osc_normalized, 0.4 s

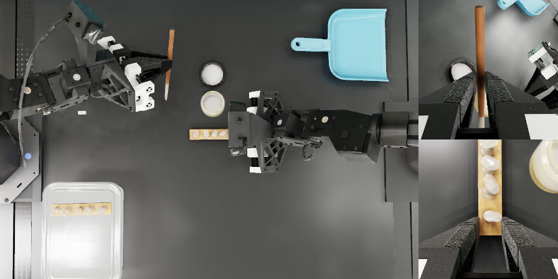R 36 -58 14, 0 54 -84, 100 0 0, 20. L 154 79 149, 33 -82 -47, -65 -56 51, 5. Camera 1 -4 778, 3 1 -100, -1 -100 -1

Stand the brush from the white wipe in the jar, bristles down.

[0.000, 0.000, 0.000, 0.000, 0.000, 0.000, 1.00, -0.096, -0.213, 0.055, -0.212, -0.311, -0.171, 1.00]
